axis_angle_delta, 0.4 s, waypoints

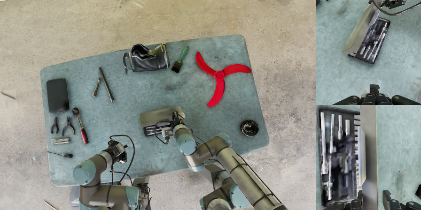R 446 -27 148, 45 1 -89, 89 1 45, 34. L 336 257 250, 16 -34 -93, -90 -43 0, 0. Camera 390 76 1233, 13 -2 -99, -17 -99 0

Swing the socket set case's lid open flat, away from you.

right position: 2.8 0.0 0.4; rotation: -0.02 1.00 0.00 12.6; gripper: 3.4
left position: 0.0 0.0 0.0
